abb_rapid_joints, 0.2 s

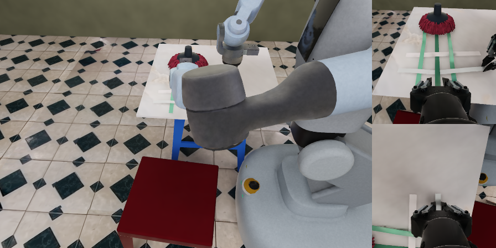R joints 30 17 -95 129 -43 32 -57, 247 -264 14, -1 0 -100, -14 99 0, 15. L joints -25 -77 85 -88 -76 26 8, 412 -205 37, 3 -61 -80, -100 -5 0, 32. Camera 367 585 692, 4 -71 -70, -100 -6 0
T_ROB_R: MoveAbsJ [29.8,16.7,-94.6,128.7,-43.5,31.8,-56.6], vmax, fine, tool0;
T_ROB_R: g_MoveTo 14.8;
T_ROB_L: MoveAbsJ [-24.6,-76.8,84.6,-88.4,-75.6,25.8,7.9], vmax, fine, tool0;
T_ROB_L: g_MoveTo 31.9;

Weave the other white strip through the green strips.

T_ROB_R: MoveAbsJ [29.9,16.7,-94.6,128.7,-43.5,31.8,-56.5], vmax, fine, tool0;
T_ROB_R: g_MoveTo 0.0;
T_ROB_L: MoveAbsJ [-26.4,-71.9,85.3,-92.8,-74.8,25.4,8.9], vmax, fine, tool0;
T_ROB_L: g_MoveTo 32.4;
